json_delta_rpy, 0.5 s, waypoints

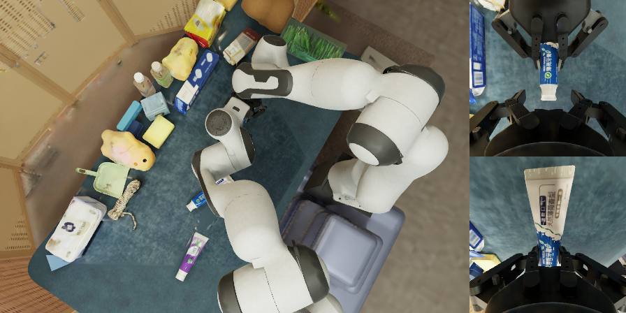R 454 -241 94, 0 51 -86, -100 0 0, 30. L 456 -178 114, 0 -22 -97, -100 1 0, 85. Camera 315 61 1283, 7 -13 -99, -86 -51 0

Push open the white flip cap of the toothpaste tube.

{"right": {"grip": 0.00}, "left": {"position": {"x": 28.6, "y": 1.7, "z": -25.2}, "rotation": {"roll": -0.2, "pitch": 0.0, "yaw": 0.2}}}
